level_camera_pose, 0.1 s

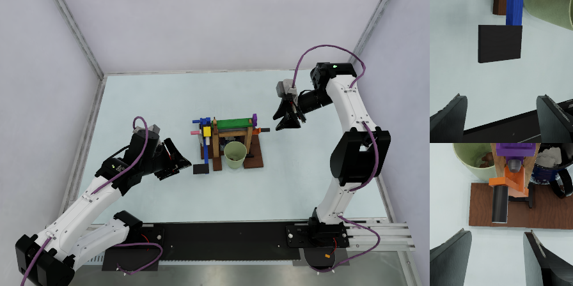R 182 742 505, -85 51 -8, -9 1 100, 36. L -131 800 378, 45 71 55, 78 -61 15, 50. Camera 961, -2 87 50, 100 3 0
R545686376415551492491501600036 L467700345545571555578439515050

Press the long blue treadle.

R545685376414551492492501600037
